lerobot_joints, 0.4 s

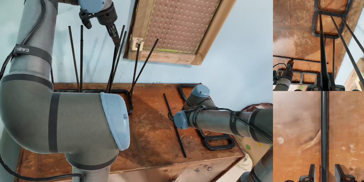R joints -78 -100 -129 -40 89 194, 452 -356 38, 0 0 -100, 4 100 0, 35. L joints -92 -108 -55 -102 64 259, 619 40 461, 6 -42 -91, 99 14 0, 12. Camera -110 198 920, 67 -28 -69, -20 -96 20
{"right_j1.pos": -78.5, "right_j2.pos": -99.8, "right_j3.pos": -129.3, "right_j4.pos": -39.7, "right_j5.pos": 89.0, "right_j6.pos": 193.8, "right_grip.pos": 40, "left_j1.pos": -91.7, "left_j2.pos": -108.3, "left_j3.pos": -55.2, "left_j4.pos": -102.4, "left_j5.pos": 63.8, "left_j6.pos": 259.2, "left_grip.pos": 13}

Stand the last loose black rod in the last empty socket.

{"right_j1.pos": -78.5, "right_j2.pos": -100.5, "right_j3.pos": -129.5, "right_j4.pos": -39.0, "right_j5.pos": 89.1, "right_j6.pos": 193.8, "right_grip.pos": 39, "left_j1.pos": -91.8, "left_j2.pos": -108.4, "left_j3.pos": -55.2, "left_j4.pos": -102.1, "left_j5.pos": 63.8, "left_j6.pos": 259.1, "left_grip.pos": 0}
